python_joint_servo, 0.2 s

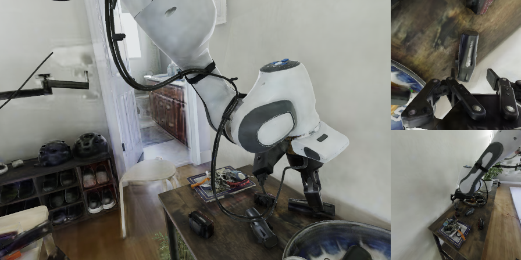R joints -5 46 0 -99 1 168 41, 746 -73 52, 37 -3 -93, 70 67 25, 59. Camera 296 -387 404, 39 86 -32, 90 -44 -7
arm.servo_j([-0.094, 0.803, -0.004, -1.734, 0.024, 2.937, 0.714])
arm.gripper.move(0.059)

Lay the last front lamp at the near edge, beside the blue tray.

arm.servo_j([0.034, 0.680, -0.123, -1.829, 0.048, 2.820, 0.923])
arm.gripper.move(0.060)
